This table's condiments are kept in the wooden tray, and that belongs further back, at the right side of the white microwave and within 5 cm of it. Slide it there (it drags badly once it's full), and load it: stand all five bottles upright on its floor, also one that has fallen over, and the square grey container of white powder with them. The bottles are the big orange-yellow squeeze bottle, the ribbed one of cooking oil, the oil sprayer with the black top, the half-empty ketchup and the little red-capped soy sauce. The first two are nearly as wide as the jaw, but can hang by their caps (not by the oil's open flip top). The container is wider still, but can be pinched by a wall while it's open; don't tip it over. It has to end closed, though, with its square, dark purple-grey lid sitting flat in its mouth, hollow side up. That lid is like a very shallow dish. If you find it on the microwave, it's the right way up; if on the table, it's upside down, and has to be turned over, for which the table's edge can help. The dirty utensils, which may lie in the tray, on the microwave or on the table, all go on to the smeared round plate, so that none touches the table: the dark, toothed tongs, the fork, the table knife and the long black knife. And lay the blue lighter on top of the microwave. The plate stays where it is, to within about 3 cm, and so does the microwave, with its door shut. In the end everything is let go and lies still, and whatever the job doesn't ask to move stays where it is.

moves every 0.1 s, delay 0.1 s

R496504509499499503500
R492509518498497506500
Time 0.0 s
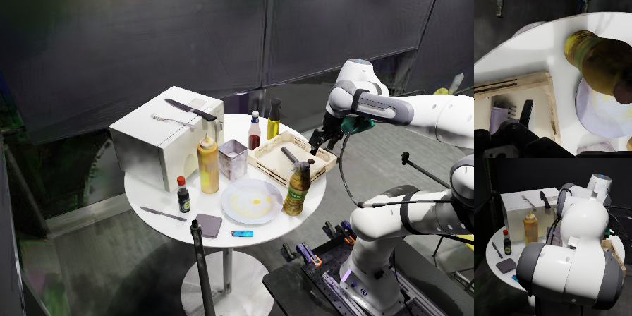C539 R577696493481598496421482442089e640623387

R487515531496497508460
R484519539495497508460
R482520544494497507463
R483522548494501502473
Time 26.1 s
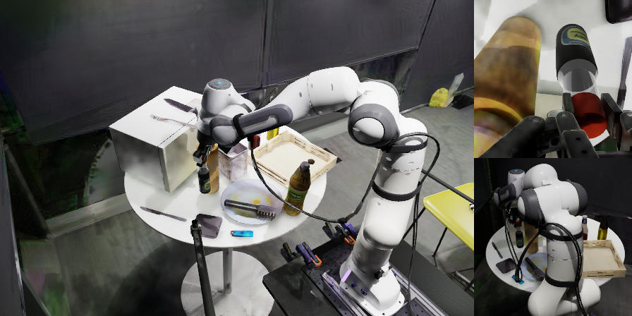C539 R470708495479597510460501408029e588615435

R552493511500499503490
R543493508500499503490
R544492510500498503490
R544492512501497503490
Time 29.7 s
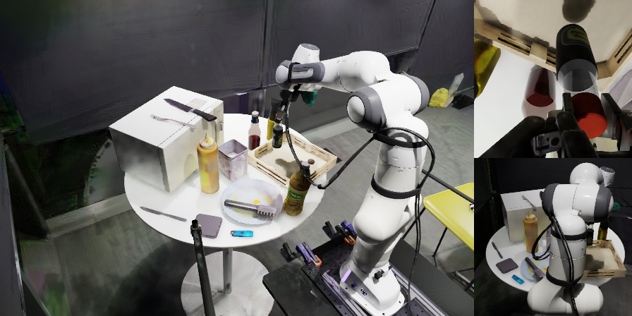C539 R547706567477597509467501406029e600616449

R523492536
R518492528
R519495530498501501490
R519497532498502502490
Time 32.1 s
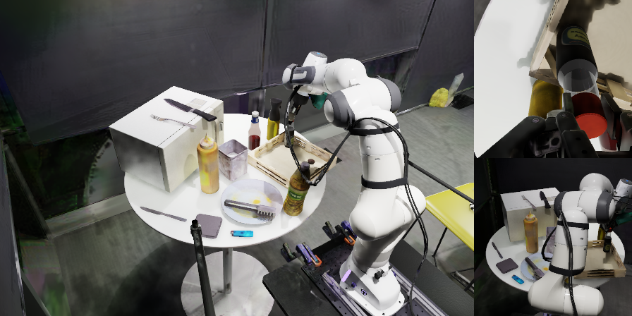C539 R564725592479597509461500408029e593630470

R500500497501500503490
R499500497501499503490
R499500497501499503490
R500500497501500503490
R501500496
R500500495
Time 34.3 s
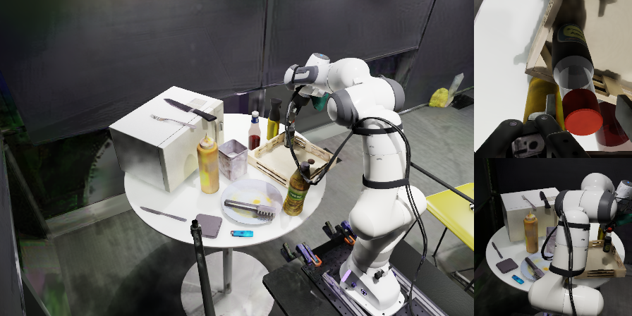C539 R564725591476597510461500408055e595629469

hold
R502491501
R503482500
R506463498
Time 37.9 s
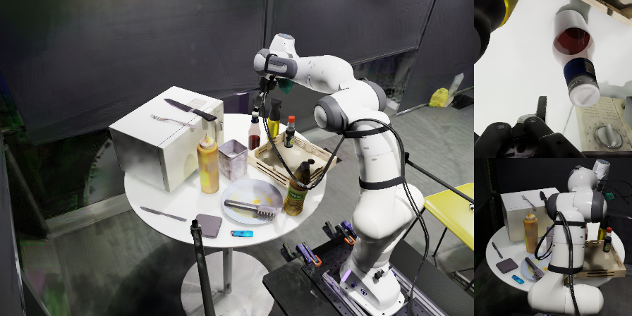C539 R525705589475597508466499406068e585633471

hold
R501498500
R502498499
R502499499
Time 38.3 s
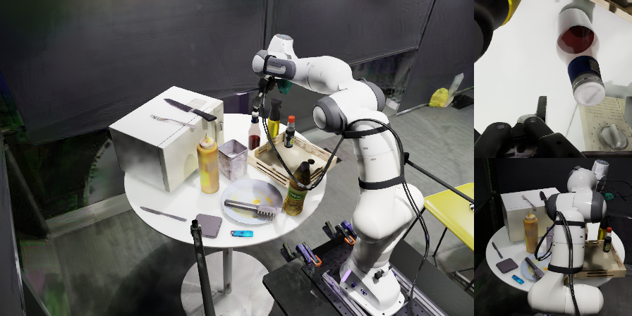C539 R524706590476597509466500406068e584634471

R502500499
R502500499
R502500499
R502500499
R502500499
R502500499
R500506496
R497513492
R495520492
R493523493
R493521494
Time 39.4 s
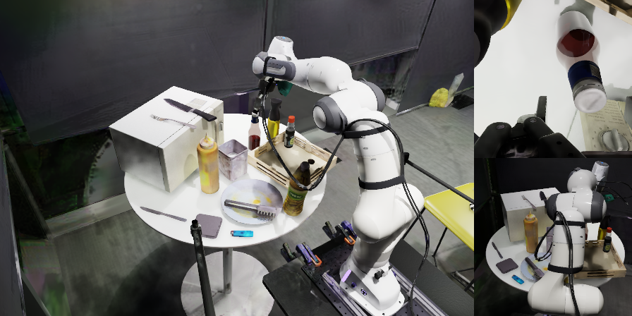C539 R525708590476597509465500406068e584634471

R493518496
R493515497
R493513498
R493512498
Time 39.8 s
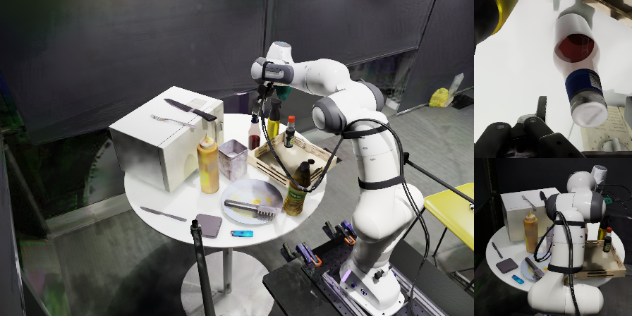C539 R524713589476597509465500406068e584635471

R493512498
R492513498
R493510498
R494508498
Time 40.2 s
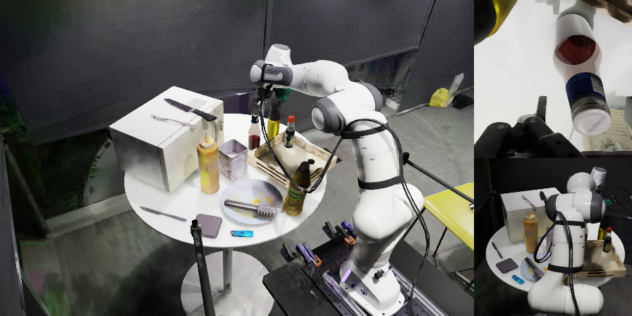C539 R523716589477597509465500406068e583635472

R494505498
R495503498
R495503497
R495503497500499501460
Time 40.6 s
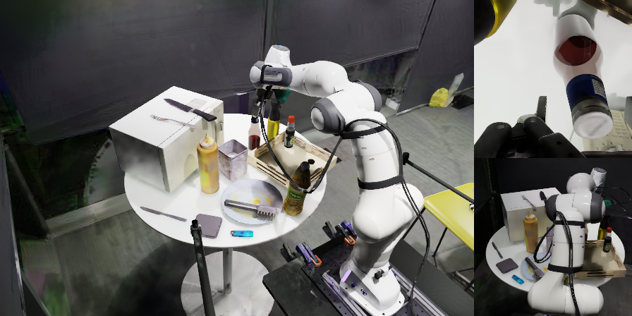C539 R523717589477597509465500406068e583636472

R495503497500499501460
R496502498500499501460
R498501499500500501460
R499500499500500501460
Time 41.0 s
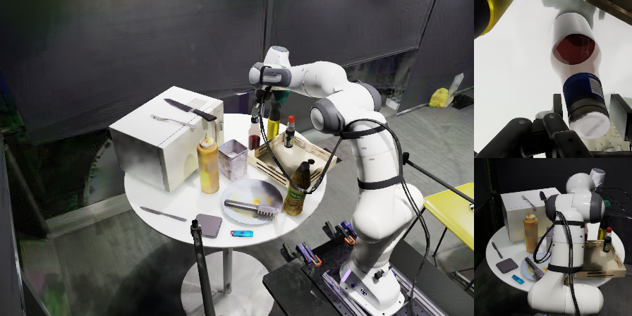C539 R522717589477597509466500406040e583636472

R500500500499500501465
R500500499499500501469
R500499499499500501469
R500500499499500501469
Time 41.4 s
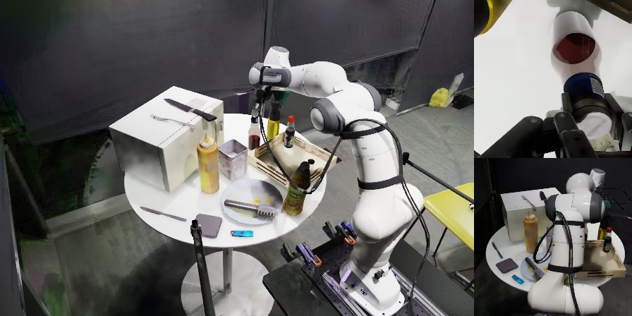C539 R522717589476597509466500406031e583635472

hold
hold
hold
hold
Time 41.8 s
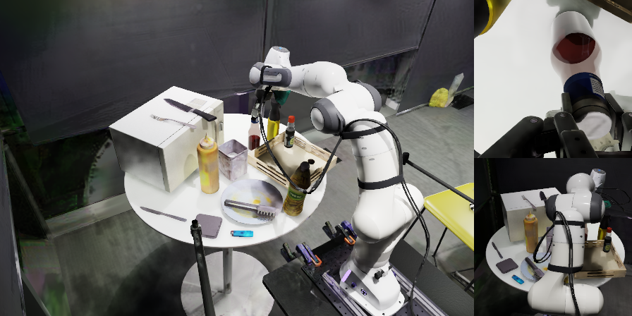C539 R522717589475597509465500406031e583635472

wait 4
R500494499
R500488499
R500477499
R500466499
R500445501
R502428503
R517432500502503499490
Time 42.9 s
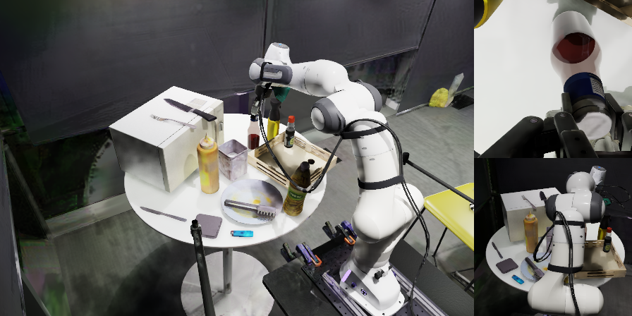C539 R521712587475597506467497406031e583635471

R532444496503504499490
R542460493502505498490
R550475488502506497490
R554484483501506497490
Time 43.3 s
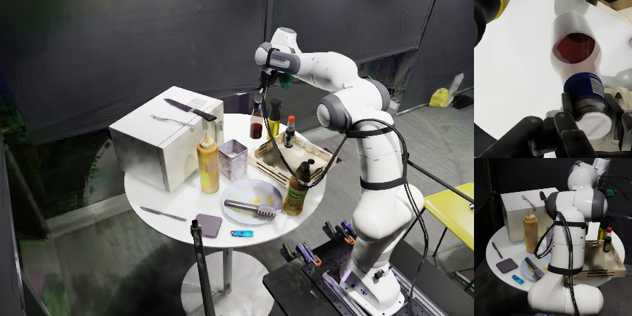C539 R526698586473596508465498406031e587630468

R556488479501506497490
R543489484502505498490
R542489485504504498490
R544490485505504498490
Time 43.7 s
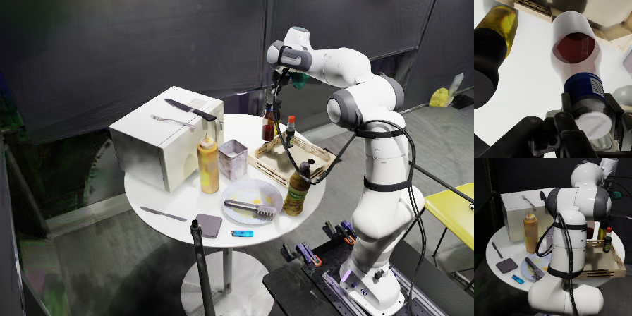C539 R539697582475597506461495408031e593625462

R543491486505504498490
R538502488504503498490
R531512490504502499490
R522521495505502498490
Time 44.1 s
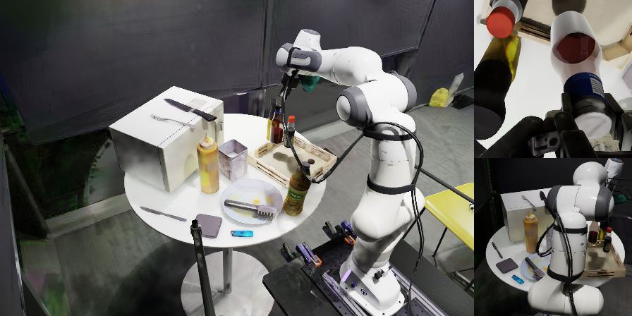C539 R548698578475597507458495410031e597621457

R514526499505501498490
R509515501505501499490
R506511502505500499490
R503508504505500499490
